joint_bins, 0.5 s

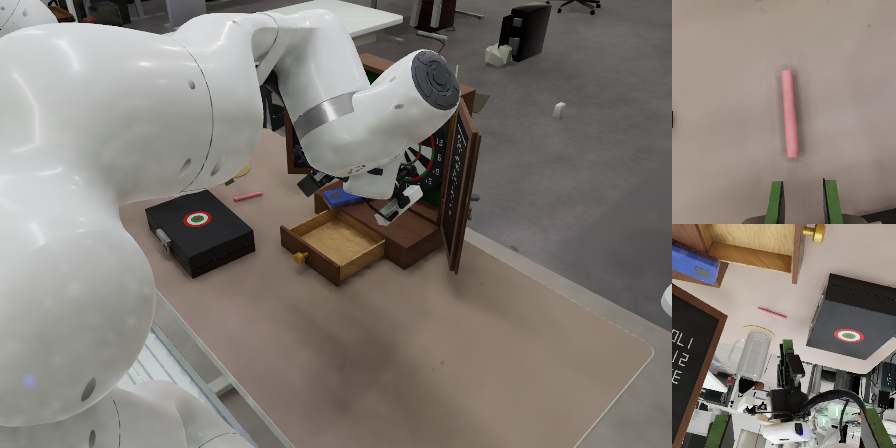R joints 8 -31 12 -142 58 124 72, 402 -115 286, 13 71 -69, -96 -7 -26, 72. L joints 10 -22 -27 -158 -16 158 14, 444 297 80, 32 -5 -95, -26 -96 -4, 26. Camera -81 -697 720, 54 61 -58, 75 -66 0

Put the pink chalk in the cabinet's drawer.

128 128 128 128 128 128 128 225 128 142 135 134 125 135 139 81
